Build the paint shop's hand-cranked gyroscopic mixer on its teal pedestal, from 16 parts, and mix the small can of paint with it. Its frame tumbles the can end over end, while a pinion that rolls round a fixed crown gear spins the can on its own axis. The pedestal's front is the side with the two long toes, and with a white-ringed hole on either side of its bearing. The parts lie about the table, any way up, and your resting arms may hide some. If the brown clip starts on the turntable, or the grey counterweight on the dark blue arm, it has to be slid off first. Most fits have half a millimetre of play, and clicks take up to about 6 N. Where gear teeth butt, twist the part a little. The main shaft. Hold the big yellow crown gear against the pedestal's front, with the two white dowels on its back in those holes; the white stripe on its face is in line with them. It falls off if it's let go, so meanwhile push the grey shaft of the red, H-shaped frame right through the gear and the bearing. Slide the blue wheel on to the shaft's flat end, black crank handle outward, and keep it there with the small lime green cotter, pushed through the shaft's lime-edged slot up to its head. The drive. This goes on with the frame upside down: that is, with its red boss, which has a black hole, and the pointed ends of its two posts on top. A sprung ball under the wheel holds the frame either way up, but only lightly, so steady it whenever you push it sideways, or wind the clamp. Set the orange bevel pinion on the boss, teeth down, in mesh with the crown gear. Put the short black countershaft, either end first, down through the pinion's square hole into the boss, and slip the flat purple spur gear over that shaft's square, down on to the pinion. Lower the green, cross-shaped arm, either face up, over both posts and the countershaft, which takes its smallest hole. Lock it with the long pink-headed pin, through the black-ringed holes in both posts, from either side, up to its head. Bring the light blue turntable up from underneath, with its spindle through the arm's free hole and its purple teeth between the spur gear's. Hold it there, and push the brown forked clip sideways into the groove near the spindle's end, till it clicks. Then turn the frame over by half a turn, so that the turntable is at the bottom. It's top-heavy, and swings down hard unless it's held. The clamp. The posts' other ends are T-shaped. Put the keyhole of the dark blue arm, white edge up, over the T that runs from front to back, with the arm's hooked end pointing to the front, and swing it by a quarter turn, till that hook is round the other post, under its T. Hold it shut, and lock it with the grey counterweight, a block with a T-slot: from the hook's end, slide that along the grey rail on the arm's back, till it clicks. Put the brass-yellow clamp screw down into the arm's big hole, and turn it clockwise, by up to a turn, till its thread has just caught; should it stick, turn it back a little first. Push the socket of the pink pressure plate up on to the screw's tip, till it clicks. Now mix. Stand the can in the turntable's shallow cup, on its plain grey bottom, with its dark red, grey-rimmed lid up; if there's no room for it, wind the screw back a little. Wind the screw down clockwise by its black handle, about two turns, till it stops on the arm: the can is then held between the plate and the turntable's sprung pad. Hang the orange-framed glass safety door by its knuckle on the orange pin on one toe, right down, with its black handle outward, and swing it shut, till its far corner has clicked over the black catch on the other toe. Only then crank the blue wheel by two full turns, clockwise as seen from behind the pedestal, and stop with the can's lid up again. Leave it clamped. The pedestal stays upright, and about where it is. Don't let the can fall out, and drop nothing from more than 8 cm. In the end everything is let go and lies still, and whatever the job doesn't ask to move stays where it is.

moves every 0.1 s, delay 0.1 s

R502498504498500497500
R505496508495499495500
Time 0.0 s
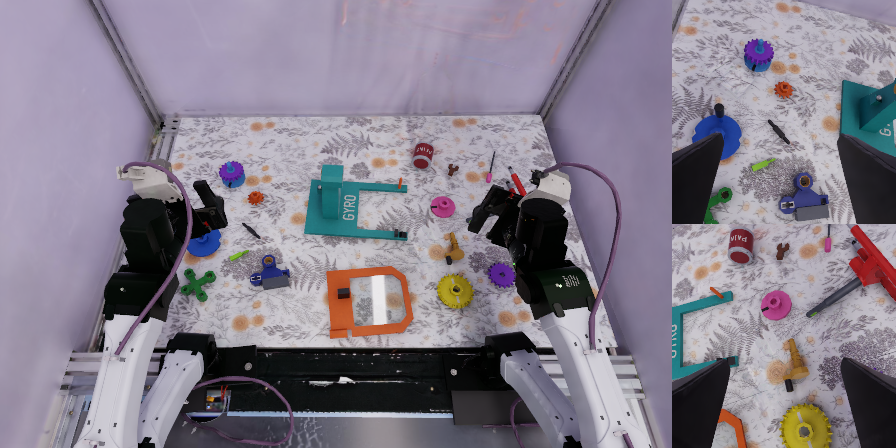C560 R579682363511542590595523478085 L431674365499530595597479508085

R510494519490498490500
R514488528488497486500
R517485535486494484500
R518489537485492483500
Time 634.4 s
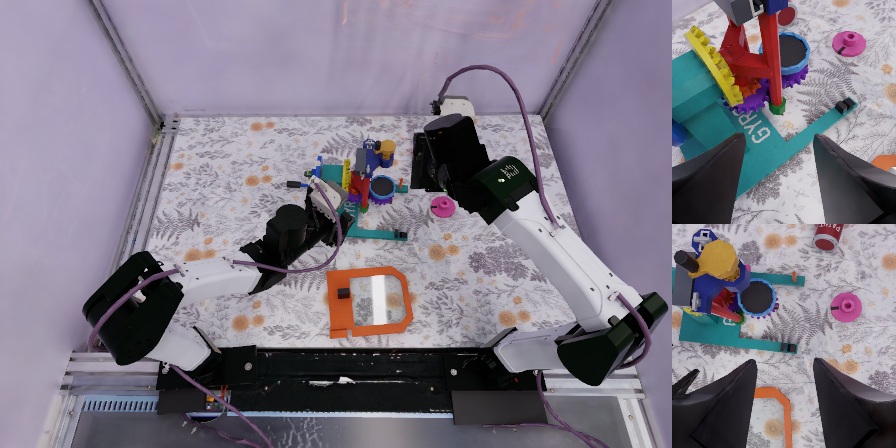C560 R542666378491560579600505508044 L503704377561521576577508436050

R487481512502467496500 L495515493507473493500
R487477515505465496500 L494520488507472493500
R480479516506467497500 L502513503508471492500
R472480518507469498500 L513503518509471490500
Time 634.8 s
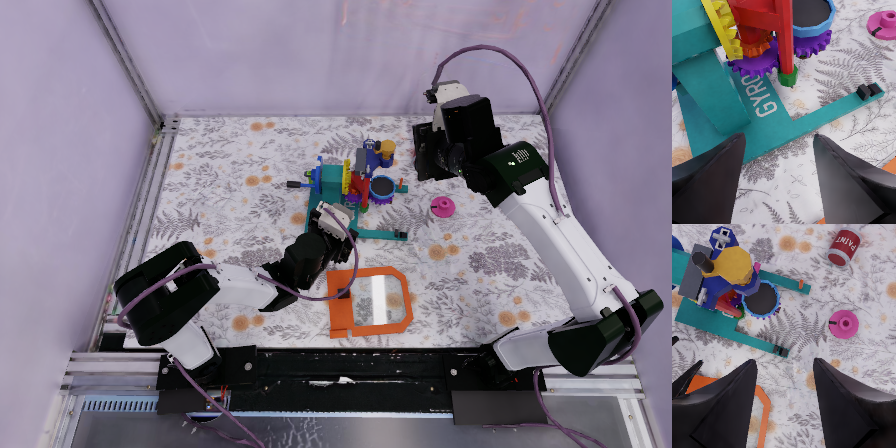C560 R543662384476561576595499531044 L502716373542520588589512455050

R472484514506476500500 L515491521508477489500
R466488514505482501500 L522484522508482488500
R464489514505488503500 L522483517508486489500
R461488515505491504500 L526488516507488491500
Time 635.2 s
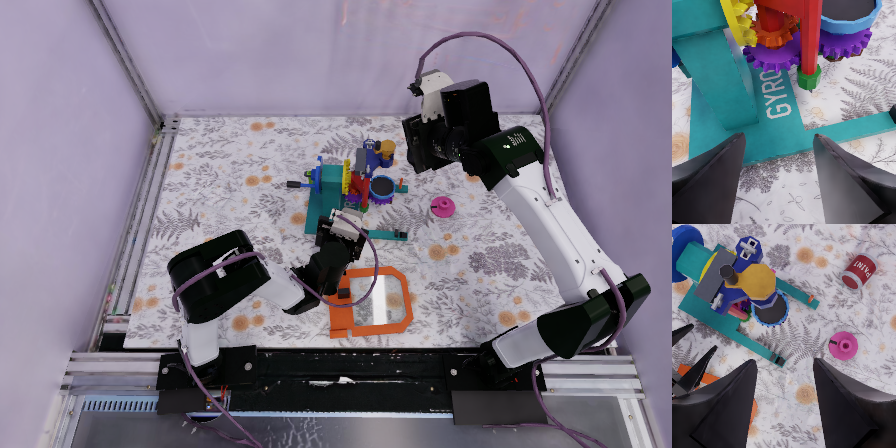C560 R537662389468562572590495544044 L505719381523513596596510475050

R462489514505492504500 L525497511505491494500
R467489512505494505500 L521497507504493495500
R474486511505496505500 L519492504503495494500
R478485509505497506500 L518491503503496494500
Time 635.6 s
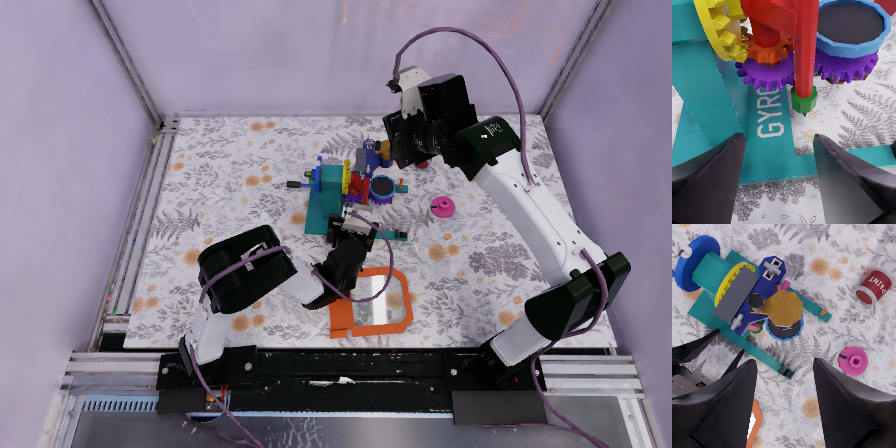C560 R529664392465563570587495549044 L509723385515511598598509484050

R479484508505497506500 L518491501503497495500
R479486507505497506500 L517494500502498496500
R479487507505497506500 L517496499502498497500
R478487507504497506500 L517495499502498496500
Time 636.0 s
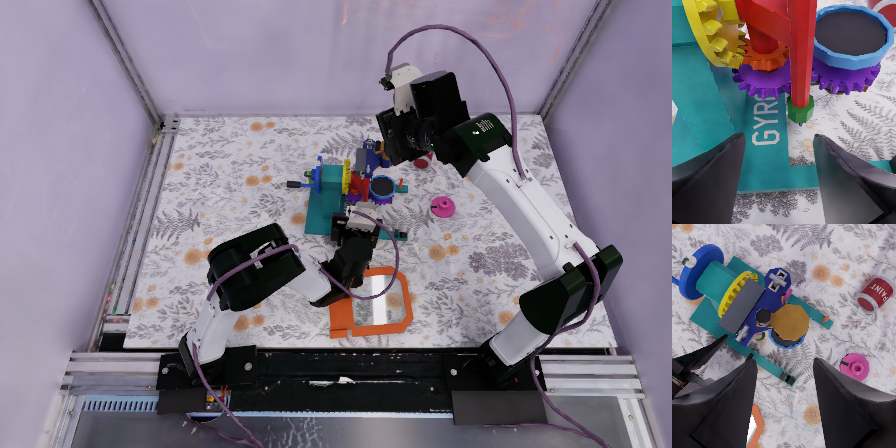C560 R527664393465562570587494549044 L510723387511510599599508488050

R479487506504497506500 L518495499502499496500
R481486505504498506500 L516494497502500496500
R485486503504498506500 L515492496502500497500
R487486502504498506500 L514490495502501497500
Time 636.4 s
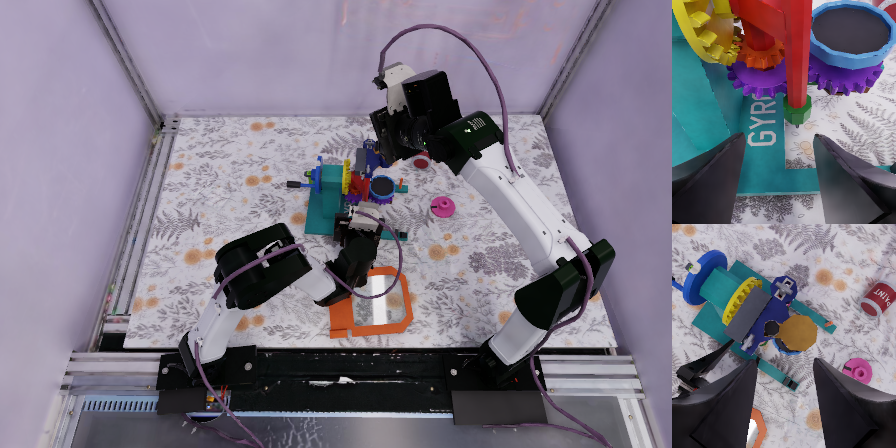C560 R524664394465562570587494549044 L511725388509510599599508490050

R488485503504497506500 L515489495502501496500
R487486502504497506500 L514490495502502497500
R487485502504497507500 L514490495502502497500
R488487502504497506500 L513491496502502497500
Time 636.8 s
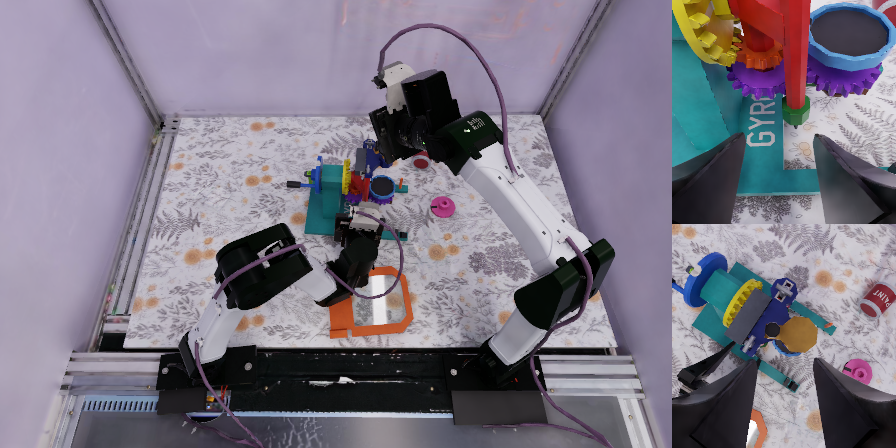C560 R524663395465561571587494548044 L513723387509508599599507490050

R491491501502497505500 L508494497
R494494500501498503500 L503498500
R496497499 L499500501
R498500499
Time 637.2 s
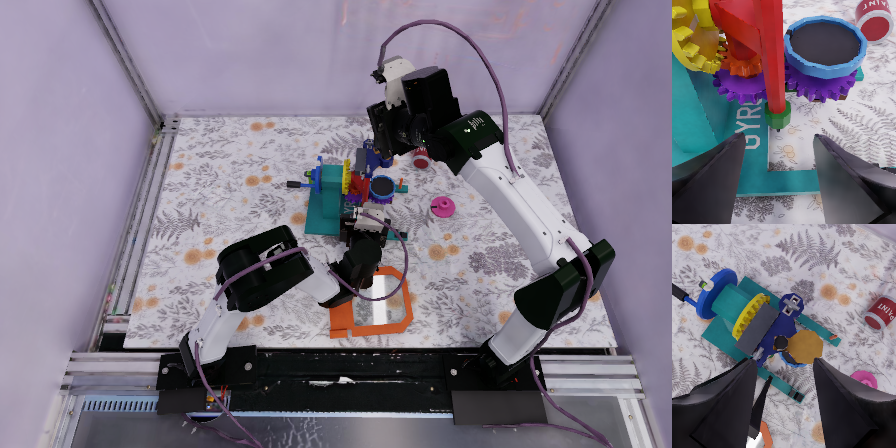C560 R522660395461557572587496550044 L515722387511507599599504489050

R499502499
R500503499
R501503499
R501502499
R501503499
R501503499
R501502499
R501502499
R502502500
R499509504500500499490 L500504507499499501494
R497514508500500499490 L500507514499499501494
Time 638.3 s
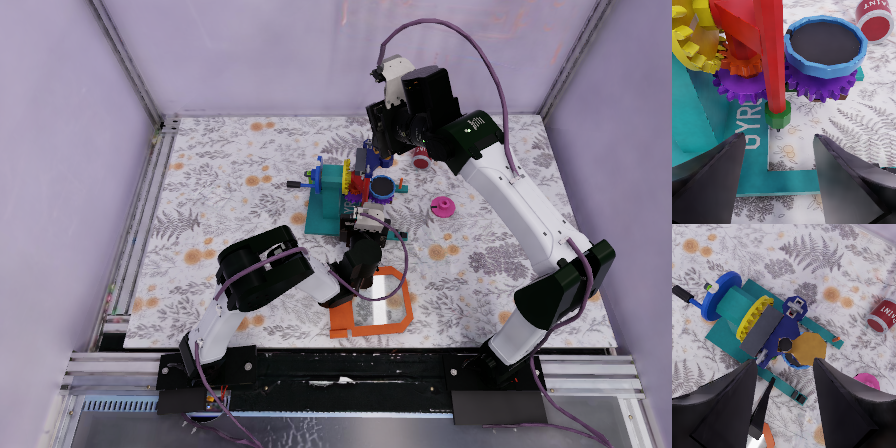C560 R521660395460557572586497550042 L515722387511507599599504489049

R496517511499500499492 L500508518
R496520512 L498509519
R496519512 L498507516
R498516510 L501505512
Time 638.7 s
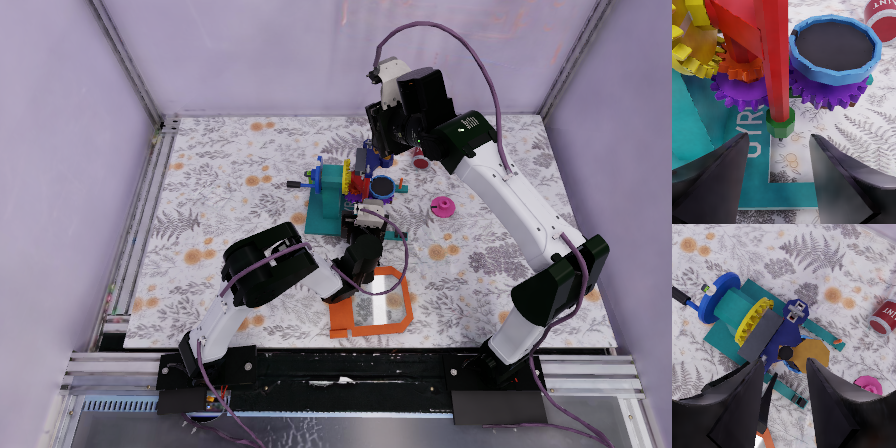C560 R520664397461558571586497550034 L515725392508507599600505492045

R498513509 L502503510
R499511508 L501502509
R499512508 L500502510
R500513508 L500502511
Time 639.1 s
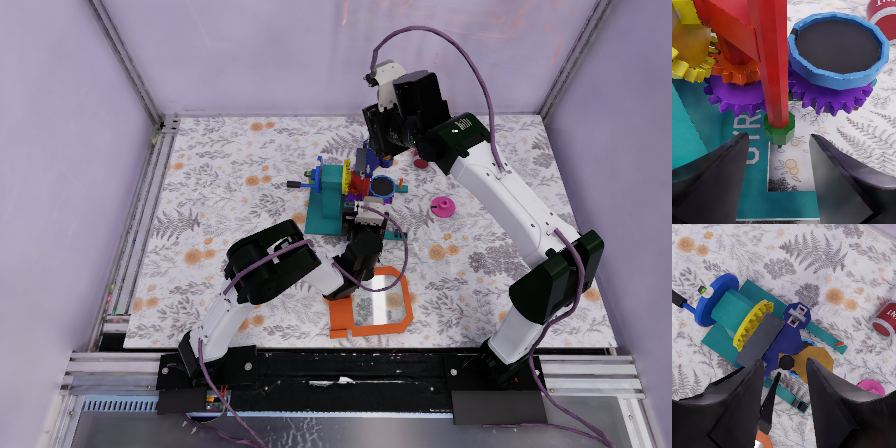C560 R519666399461558571586497550034 L515726393509508599599505491045

R500513508 L500501509
R501511506500500500466 L500500507500500501460
R501508505500500500466 L500499505500500501460
R502506504500500500478 L500498504500500501468
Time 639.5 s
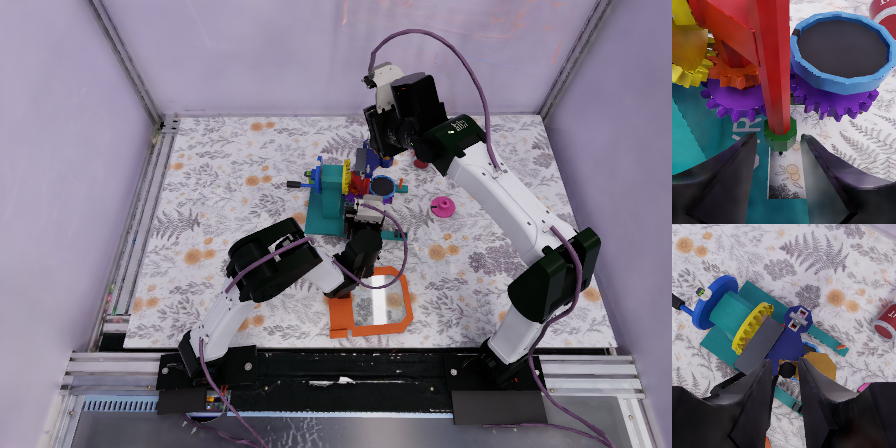C560 R518667400461558572586497550017 L515727395509508599599505491027

R502506503500500500490 L499499504500500500479
R502506503500500500490 L499499504500500500479
R501506502500500500490 L499498504500500500479
R501506500 L499498504
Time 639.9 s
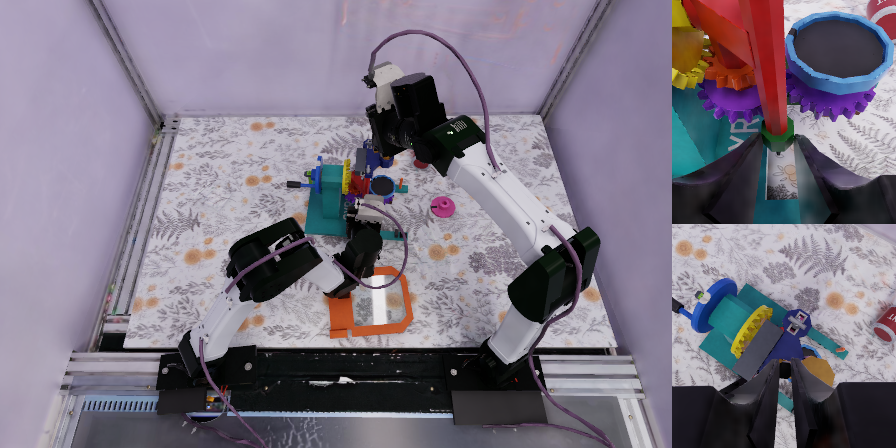C560 R518667401460556573587497550011 L516727395509508599599505490023

R501506498 L499499503
R501506497 L498499503
R501506496 L499499503
R502506496497500498490 L499499503
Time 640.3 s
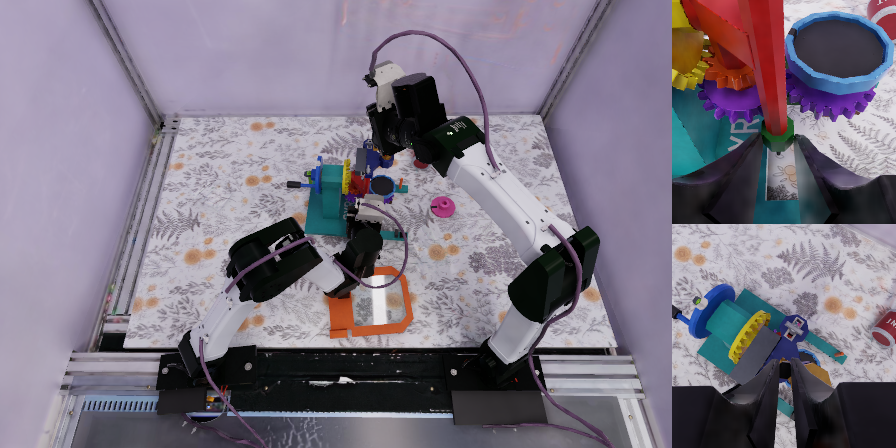C560 R518667402460555573587497550011 L516727395509508599599505490023

R502506496498500498490 L499499503
R502505496 L499499502
R502506496498500498490 L499498502
R502505497 L499498502
